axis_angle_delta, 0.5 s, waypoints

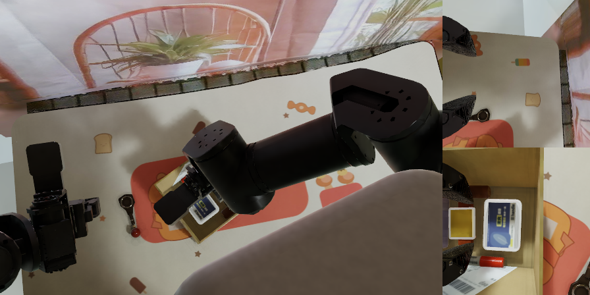R 315 23 28, 1 0 -100, 87 49 0, 61. L 316 311 157, 34 17 -93, 0 -98 -18, 60. Camera 148 48 1028, 25 -5 -97, -19 -98 0

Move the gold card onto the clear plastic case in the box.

right position: -0.1 0.0 -0.3; rotation: 0.89 0.10 -0.44 0.4; gripper: 4.5
left position: 0.0 0.0 0.0; gripper: 6.0
